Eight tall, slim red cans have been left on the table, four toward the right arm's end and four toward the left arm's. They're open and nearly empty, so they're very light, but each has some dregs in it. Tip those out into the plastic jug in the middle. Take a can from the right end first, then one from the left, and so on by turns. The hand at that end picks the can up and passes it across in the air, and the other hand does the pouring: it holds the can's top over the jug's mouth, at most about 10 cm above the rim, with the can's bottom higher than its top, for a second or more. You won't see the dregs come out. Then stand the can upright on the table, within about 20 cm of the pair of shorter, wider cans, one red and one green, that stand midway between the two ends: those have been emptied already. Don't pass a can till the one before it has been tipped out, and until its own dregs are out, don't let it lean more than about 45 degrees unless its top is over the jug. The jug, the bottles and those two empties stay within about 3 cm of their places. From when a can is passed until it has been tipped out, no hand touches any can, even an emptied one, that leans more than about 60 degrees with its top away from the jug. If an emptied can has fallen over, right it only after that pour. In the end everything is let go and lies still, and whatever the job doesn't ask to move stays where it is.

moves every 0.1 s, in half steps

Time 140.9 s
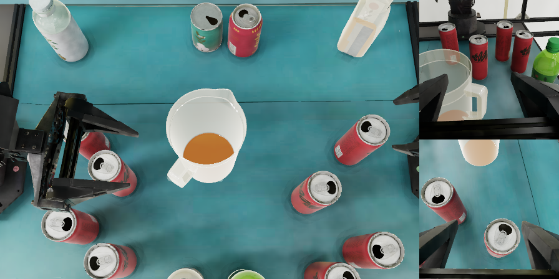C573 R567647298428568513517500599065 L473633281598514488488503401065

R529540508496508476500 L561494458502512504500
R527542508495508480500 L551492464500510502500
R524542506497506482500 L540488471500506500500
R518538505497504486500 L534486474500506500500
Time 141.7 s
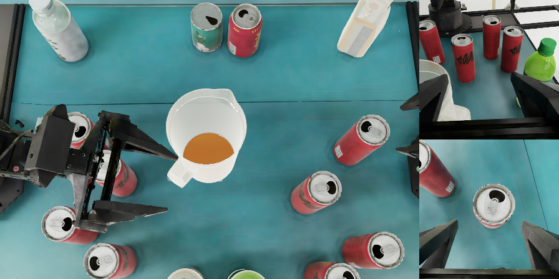C573 R574658300441579515523499597065 L485636274596521483482503402065

R508518503499502492500 L515484485
R508518501499502492500 L517482485500504498500
R508518501498502494500 L515482487
R506512500 L509480489
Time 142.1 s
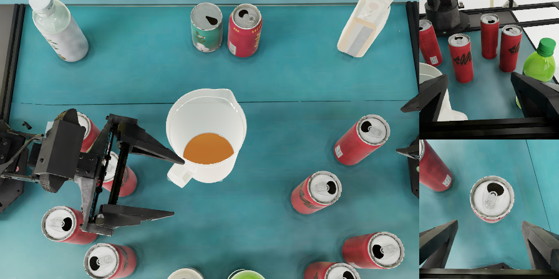C573 R575660300444581515524499597065 L487636273596522482481503402065

R502506500 L505480492
L505480492
L505480492
L503480492
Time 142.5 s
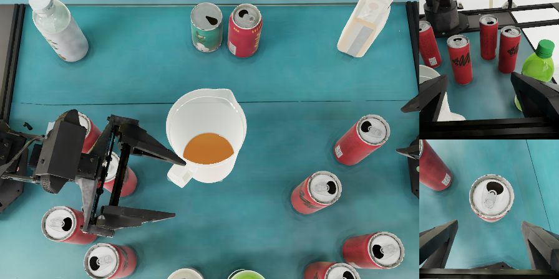C573 R576660300444582515524499597065 L487635272596522481480503402065

L502484496
L500488498
L500490498
L498494500
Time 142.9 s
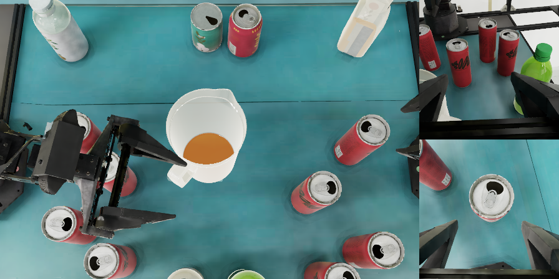C573 R576660300444582515524499597065 L487634272596521481480503402065

L500496500
hold
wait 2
R492522503
R483542509
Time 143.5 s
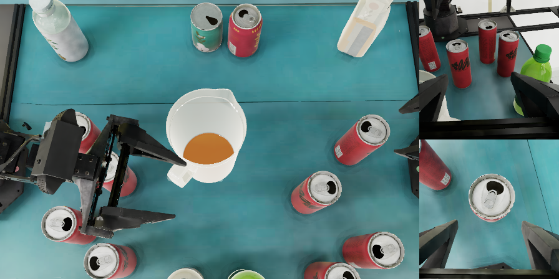C573 R575662300445582514524499597065 L487634272596520481480503402065

R473554510
R467558512
R467552510
R469544510
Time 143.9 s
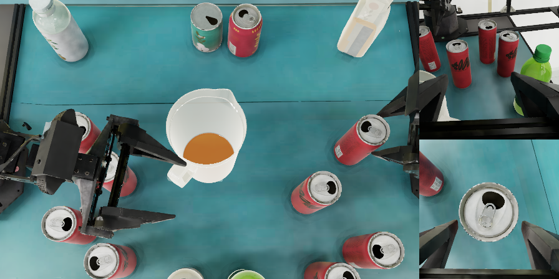C573 R570673302445582514524499597065 L487634272596520481480503402065

R475532506
R482524505
R490510503502502502482
R496502502502502502482
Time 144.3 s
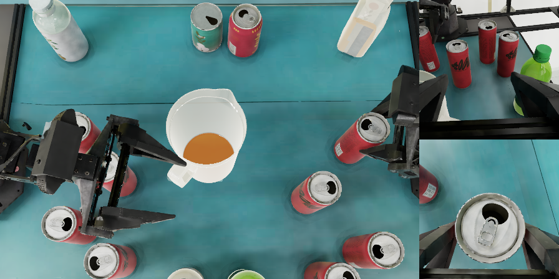C573 R567677303445582515526499597057 L487634272596520481480503402065

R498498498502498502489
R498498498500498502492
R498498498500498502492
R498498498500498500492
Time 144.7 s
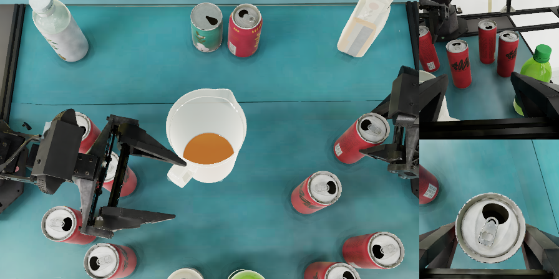C573 R567677303445582515526499597056 L487634272596520481480503402065

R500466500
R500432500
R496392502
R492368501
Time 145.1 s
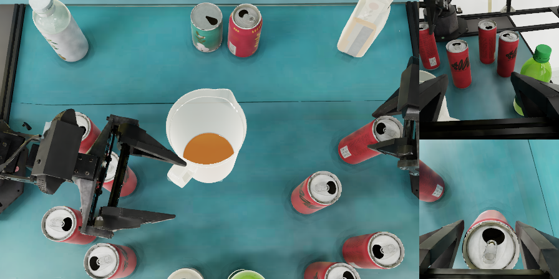C573 R568666302447583514525499597050 L487634272596520481480503402065

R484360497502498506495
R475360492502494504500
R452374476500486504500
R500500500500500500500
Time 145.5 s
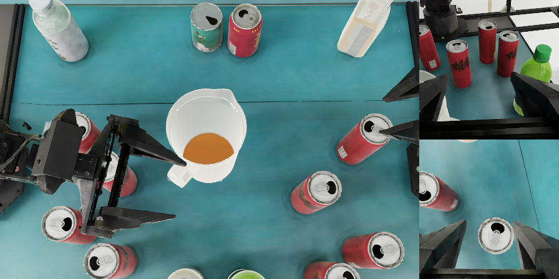C573 R564648301446583513521499598048 L487634272596520481480503402065

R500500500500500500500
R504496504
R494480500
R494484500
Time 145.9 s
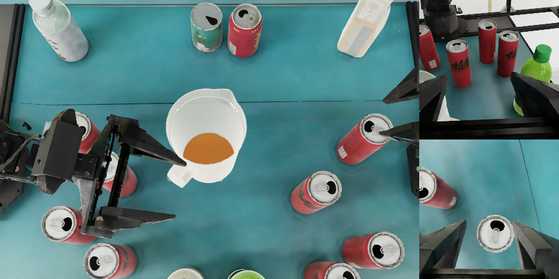C573 R565649301447584513522498598048 L487634272596520481480503402065

R494484500
R494484500
R506504500500500504517
R518526499500502504517
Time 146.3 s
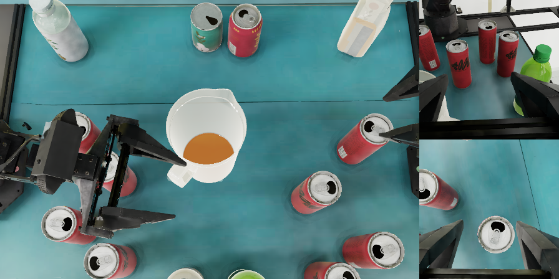C573 R564648301446583513522499598054 L487634272596520481480503402065

R530546502500504504511
R536558505500506504500
R526566506500506502500
R514570505
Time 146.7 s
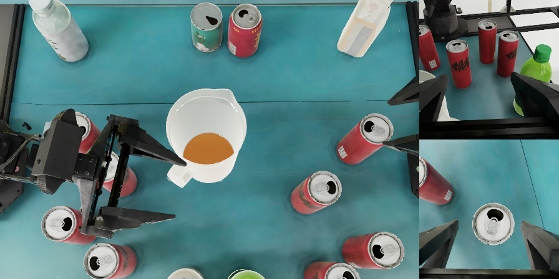C573 R569658302444581515524499597064 L487634272596520481480503402065

R504568504
R498560504
R496552504
R496544504
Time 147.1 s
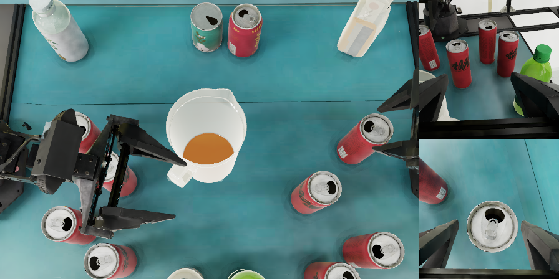C573 R568666302443581515524499597064 L487634272596520481480503402065

R498538502
R500532502
R500528502
R502524502
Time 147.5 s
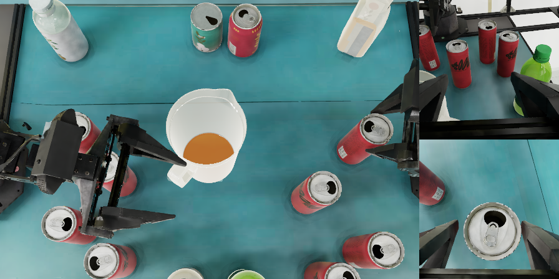C573 R567670302443581515524499597064 L487634272596520481480503402065

R502524500
R502526500
R502524502
R504518502500502498483
